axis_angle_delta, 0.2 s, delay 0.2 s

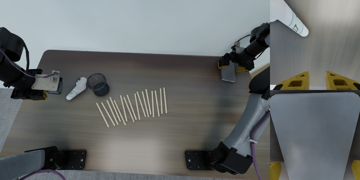R 448 -523 18, -2 1 -100, -22 -98 0, 85. L 240 351 148, -3 0 -100, -100 -7 3, 16. Camera 75 11 573, 39 -1 -92, 0 -100 1

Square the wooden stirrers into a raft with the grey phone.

right gripper: 8.4
left position: -0.2 1.0 1.7; rotation: 0.00 -0.10 0.99 9.1; gripper: 1.6
